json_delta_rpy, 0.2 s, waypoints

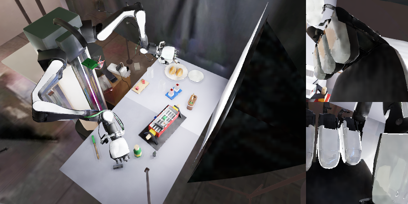R 468 -317 99, 23 27 -93, -77 64 0, 19, tips 33 92 71, 35 47 75, 22 74 4, 40 70 -7, 51 71 -24. L 389 455 100, 40 -17 -90, 91 20 37, 55, tips 33 -109 85, 35 -27 88, 20 -70 21, 33 -71 6, 48 -69 -7. Camera 799 -554 1161, -28 49 -83, 87 50 0

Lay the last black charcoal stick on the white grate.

{"right": {"position": {"x": -1.0, "y": 2.6, "z": -19.3}, "rotation": {"roll": -0.6, "pitch": 0.1, "yaw": -2.6}, "grip": 0.26, "thumb": {"thumb_x": 0.0, "thumb_y": -0.1, "thumb_z": 0.0}, "index": {"index_x": 0.0, "index_y": 0.4, "index_z": -0.1}}, "left": {"position": {"x": 1.5, "y": -2.7, "z": 0.2}, "rotation": {"roll": -0.3, "pitch": -0.2, "yaw": -0.3}, "grip": 0.62, "thumb": {"thumb_x": 0.1, "thumb_y": 0.6, "thumb_z": -0.1}, "index": {"index_x": 0.1, "index_y": -0.7, "index_z": -0.1}}}
